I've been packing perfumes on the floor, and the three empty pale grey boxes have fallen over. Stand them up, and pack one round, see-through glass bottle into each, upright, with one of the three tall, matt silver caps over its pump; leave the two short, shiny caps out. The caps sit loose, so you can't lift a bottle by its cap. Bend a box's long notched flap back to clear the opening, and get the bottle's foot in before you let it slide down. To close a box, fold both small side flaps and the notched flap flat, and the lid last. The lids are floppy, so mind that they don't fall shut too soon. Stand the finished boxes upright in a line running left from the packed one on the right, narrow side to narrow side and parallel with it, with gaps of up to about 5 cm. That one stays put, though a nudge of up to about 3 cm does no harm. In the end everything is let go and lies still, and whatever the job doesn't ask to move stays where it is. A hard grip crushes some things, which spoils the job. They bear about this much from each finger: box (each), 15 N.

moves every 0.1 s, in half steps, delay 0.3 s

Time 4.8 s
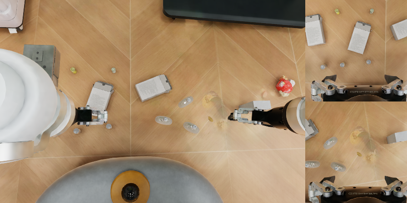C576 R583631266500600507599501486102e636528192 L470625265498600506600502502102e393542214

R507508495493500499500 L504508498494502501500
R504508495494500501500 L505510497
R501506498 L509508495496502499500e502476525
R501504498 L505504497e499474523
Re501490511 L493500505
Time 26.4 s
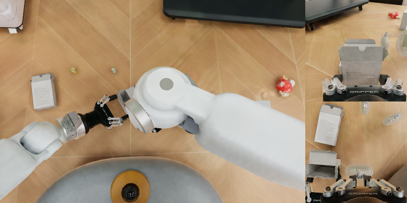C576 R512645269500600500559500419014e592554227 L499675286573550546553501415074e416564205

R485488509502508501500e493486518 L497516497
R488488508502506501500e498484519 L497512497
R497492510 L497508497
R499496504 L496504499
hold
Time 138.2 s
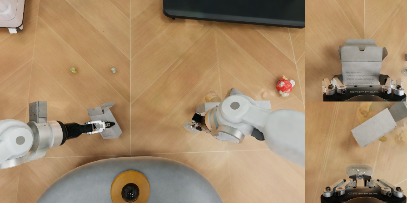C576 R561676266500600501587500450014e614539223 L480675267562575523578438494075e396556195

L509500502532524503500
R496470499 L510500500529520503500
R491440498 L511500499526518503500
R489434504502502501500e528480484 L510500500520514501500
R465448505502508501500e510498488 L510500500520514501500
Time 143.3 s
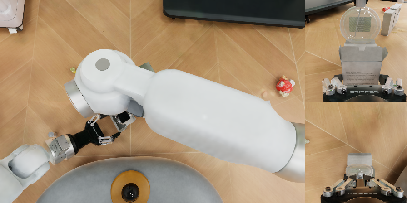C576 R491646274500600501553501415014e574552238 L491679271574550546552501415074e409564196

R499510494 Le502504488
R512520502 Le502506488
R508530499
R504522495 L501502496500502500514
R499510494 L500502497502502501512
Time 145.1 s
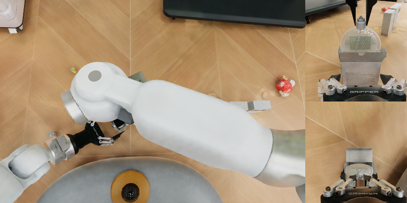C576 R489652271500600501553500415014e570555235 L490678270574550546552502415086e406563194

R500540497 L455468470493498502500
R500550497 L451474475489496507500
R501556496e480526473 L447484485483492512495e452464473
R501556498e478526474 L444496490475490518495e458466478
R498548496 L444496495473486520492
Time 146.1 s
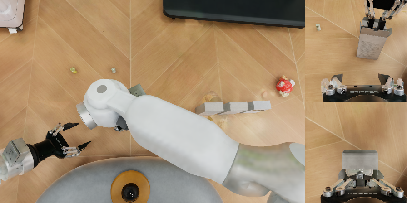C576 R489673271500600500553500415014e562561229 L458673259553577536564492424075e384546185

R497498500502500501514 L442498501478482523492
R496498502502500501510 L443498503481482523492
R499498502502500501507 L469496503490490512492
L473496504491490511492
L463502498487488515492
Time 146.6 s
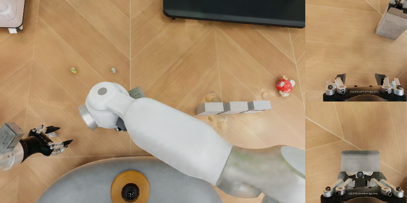C576 R488675271500600501553501415023e561562228 L442674257529593524577492437062e381542186

L466500503489488514492
L488498505495494506492
L489498504495494506492e498490522
L484500500494494508494e498488527
L480500502495496509500
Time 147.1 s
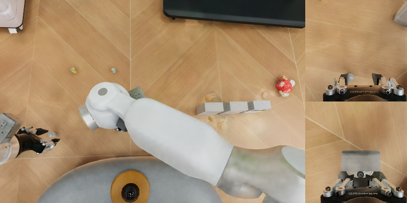C576 R489675271500600501553501415023e561562228 L435674257517597518583495444049e381542188

L481502498495496509500
L486502499495494506500
L493500502496494505500e500488526
L489500504498496506500e499482533
L486500501498500506500
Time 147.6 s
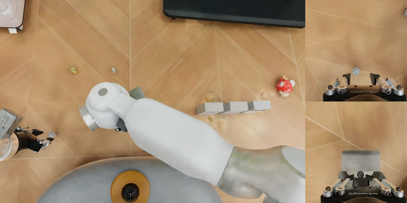C576 R489675271500600501553501415023e561562228 L430675256510599514586499449043e381541192

L493500499
hold
hold
hold
R500470500 L502518501
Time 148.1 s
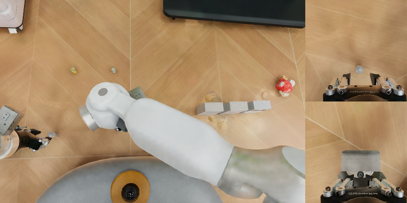C576 R489675271500600501553501415023e562562228 L428675257506599512587501450043e381540195

R500442500 L500534503
R498424506 L503542503
R496448507 L501528498e511500527
R502450507 L501530498e513500531
R512438502 L498538506
R511434509 L502540504
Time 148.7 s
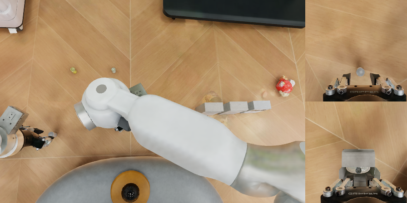C576 R489664271499600501553501415023e567560230 L429681257507599512587500451043e384542198

R532458511500498500540 L500524500
R561482511500500500540 L500510497
R578492512500502500540 Le501488521
R576492511500500500536 L504502498500500500494e500484526
R572494507500500500524 L500500503500500500494
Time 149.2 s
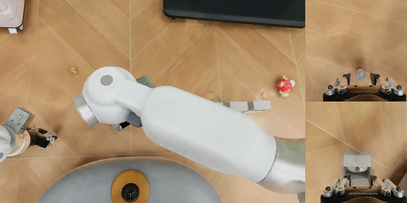C576 R496654272500600501553501415053e576556232 L428687258506599512587501451043e387543202

R573496509500500500513 L502500501500498500488
R546498504 L500500500500500500488
R546496507 L501500498500500500488e501486521
R555494506 L502498501500500500488e501484524
R578496510 L499498502500500500488
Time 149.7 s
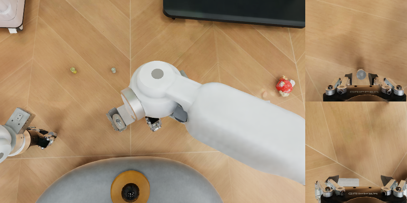C576 R514652274500600501552501415088e590553229 L429687257506599512587501451030e387542204

R549498504 L500500500500500500488
R546496504 L500500500500500500489
R555494506 L498500499500500500494e502486520
R579496511 L500500500500498500494e502486523
R549498507 L498500499500500500494
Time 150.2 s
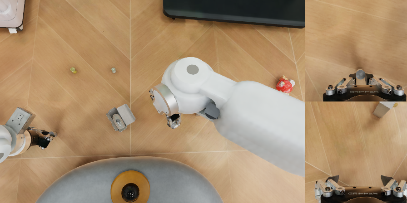C576 R525651276499600501553501415088e600550226 L429687258506599512587501451019e387540207

R546496504 L503472500500502500504
R555496506 L503444500
R578496510e538490469 L503428505500504500500
R550498505e522498477 L506452505e481458513
R546498501 L511454506501506498500e485456519
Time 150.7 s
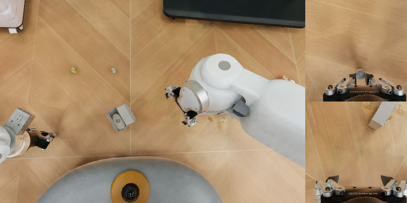C576 R541650278500600501553501415088e608546223 L429682257505599512587501450019e385536209

R556496505 L508444499500510500500
R579494511 L510430500500512500500
R552496506 L507456501500508500500
R520500501e503506490 L520458501500508500500
R496502499e495512493 L527448499498512499500e496454527
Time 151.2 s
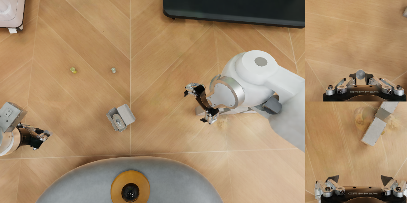C576 R556649280499600501553501415088e615544218 L431668258507599511583501443019e380527210

R494502498 L529448506500512497500e498450534
L536460506500512500500
L553470502499514502500
L556476505498512499500
L556486507498510499500e529480553
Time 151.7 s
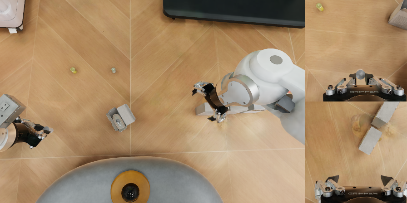C576 R558649280500600501553501415088e617543216 L437657260507599511576501436019e380519214

L559492510498510499500e539480563
L565494512500514500500
L558496511499512502500
L562496510499512502500
L564494514500512500500e553484559
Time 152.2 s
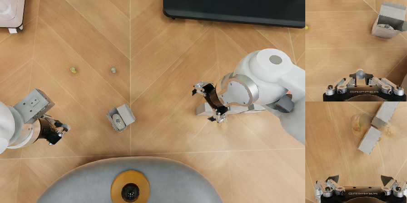C576 R558649280500600501553501415088e616543216 L454653263510599510568501427019e387517225

L564494514500510500500e558478561
L554496516500512503500
L548498514500510503500
L528498507499506502500
L522498508499504502500e542468540
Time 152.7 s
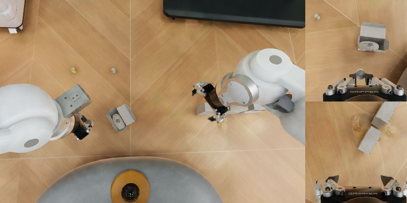C576 R558649280500600501553501415088e616543216 L472651266511599509559500419019e399516236

L521500509500504503500e550460544
L518498512503506503500
L506500508500504503500
L503502505e535470526
L504500508e540462530
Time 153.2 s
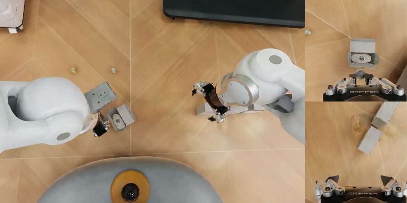C576 R558649280500600501553501415088e616543216 L483650268512599508553500415019e409513244

L495500509502502504500
L494500508
L499500507500502503500e535468521
L499500507e542462524
L487500510
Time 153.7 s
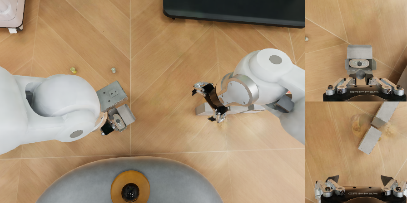C576 R558649280500600501553501415088e616543216 L487650268512599508551500414019e416510249

L478502508
L479502506
L482502506
L482502506
L482502506
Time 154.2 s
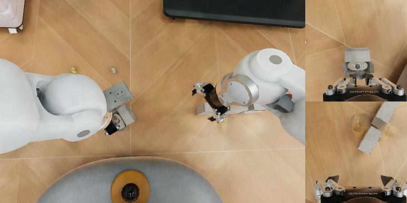C576 R558649280500600501553501415088e616543216 L489650268512599507550500413019e421507251

L488500505
L495500503
hold
hold
hold
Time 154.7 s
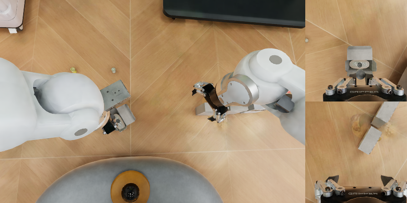C576 R558649280500600501553501415088e616543216 L487650269511599507551501414019e421506252

hold
L513520503500502500500
L526538506498504499500
L520556501
L504558501
L494546498
L497538497
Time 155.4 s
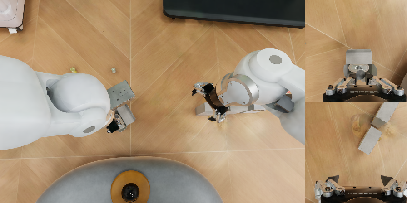C576 R558649280500600501553501415088e616543216 L491656270512599507549500413019e425510252

L500534500e518518500
L498528496e518516500
L498522496
L497520497
L501518496
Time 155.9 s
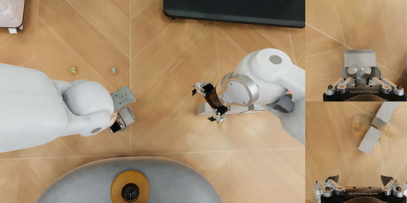C576 R558649280500600501553501415088e616543216 L490665270512599507549500413019e429517251

L500518497
L500518497
L500518497
L500512497
L500506497
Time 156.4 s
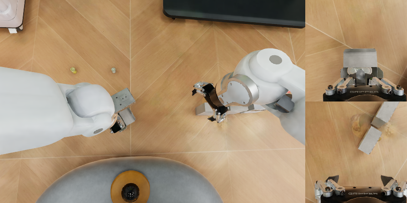C576 R558649280500600501553501415088e616543216 L490670270512599507549500413019e431519251

hold
L501502498500500500514
L500502497500500500509
L501502498500500500506
hold
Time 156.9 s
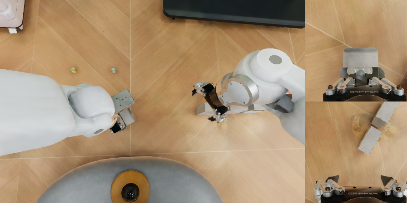C576 R558649280500600501553501415088e616543216 L490671270512599507550500413021e432520251

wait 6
L500476500
L499454502
L497440503
L497440503
L500464500501500498540
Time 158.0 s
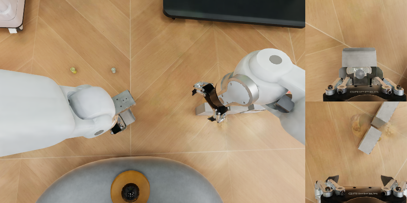C576 R558649280500600501553501415088e616543216 L490667270511599507549500413028e431518251

L500486500501500498540
L498500496500500500540
L496500499500500500540
L497500497500500500532
L497500497500500500520
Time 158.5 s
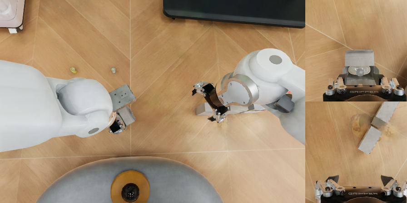C576 R558649280500600501553501415088e616543216 L490660270512599508549501413069e427512252

L499500502500500500507
hold
hold
hold
hold
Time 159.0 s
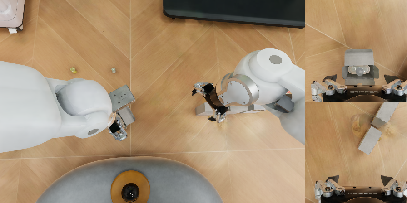C576 R558649280500600501553501415088e616543216 L490660270512599508549501413101e428513252

L502524501
L502550501
L501540496499500502495
L501516496499500502495
L503500500500500500490
L505500497500500500490
L504500495500500500490
L504500498498500499490
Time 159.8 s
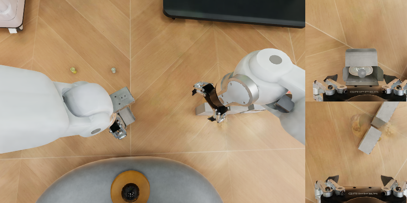C576 R558649280500600501553501415088e616543216 L489666271512599508549501413095e430517251

L504500495498500499492
L502500501500500500495
hold
hold
hold
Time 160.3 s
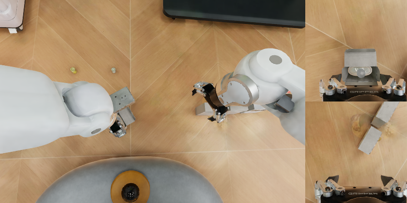C576 R558649280500600501553501415088e616543216 L490666271512599508549501413081e430517252

hold
L498492499
L498484499
L497486500500500500495
L497494503500500500495
L499498502500500500490
L499498502500500500490
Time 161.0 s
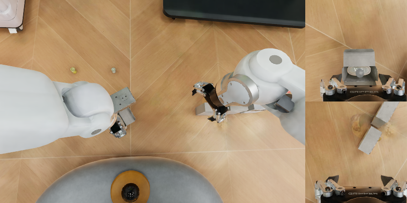C576 R558649280500600501553501415088e616543216 L490664270512599507549500413079e429516252

L497498503502498501490
L497500503502498501490
L499500502500500500490
L498500499500500500490
L497500500500500500490
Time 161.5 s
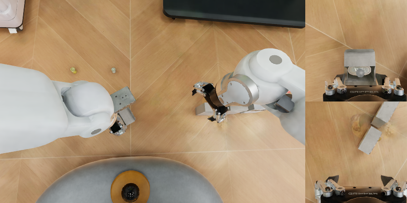C576 R558649280500600501553501415088e616543216 L490664270511599508549501413064e429515252

L497500500500500500493
hold
hold
hold
hold
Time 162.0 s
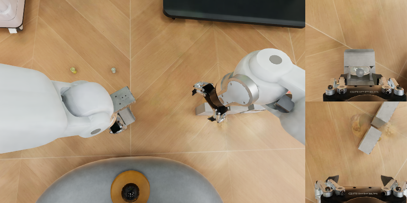C576 R558649280500600501553501415088e616543216 L490664270512599507549500413051e429515252

L500502500500500500495
L500506500500500500495
L500508500500500500492
L500508497500500500494
L504506495
L504504495
L496470492
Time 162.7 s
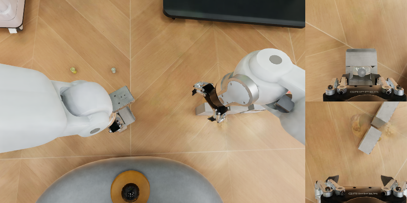C576 R558649280500600501553501415088e616543216 L489665271512599508550501413043e428515252

L489438488
L468452479
L453482466
L458502466
L475522477
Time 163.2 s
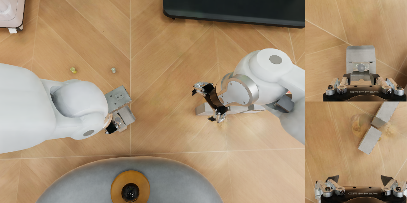C576 R558649280500600501553501415088e616543216 L486657269512599509550502413042e425512252

L489540488e511522499
L504534498e525520505
L528512513
L546498525
L546498523
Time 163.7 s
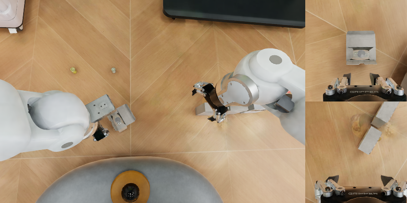C576 R558649280500600501553501415088e616543216 L479663264511599508550501413042e422511251

L536504516
L528510513
L521512507
L517512504
L513506500
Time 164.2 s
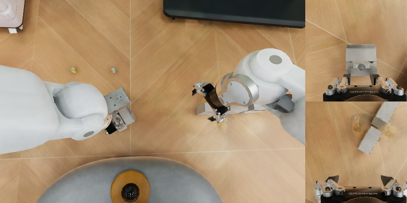C576 R558649280500600501553501415088e616543216 L488663270512599508549501413042e428513252

L507502498
L496474492
L489446488
L494458492
L504484495
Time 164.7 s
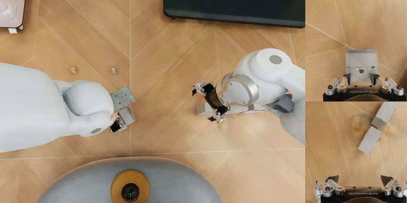C576 R558649280500600501553501415088e616543216 L489663270511599508549501413042e430514252

L505498494
L504500495
L504500495
L503500497
hold
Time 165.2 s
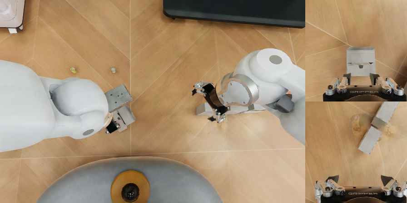C576 R558649280500600501553501415088e616543216 L488658270512599508549501413042e427510253

hold
L511500506488500493540
L520500514477500484540
L519498537477498481538
L516500537476498482519
L518502535476498482508
L515504536477498484500
L510506535476498485500
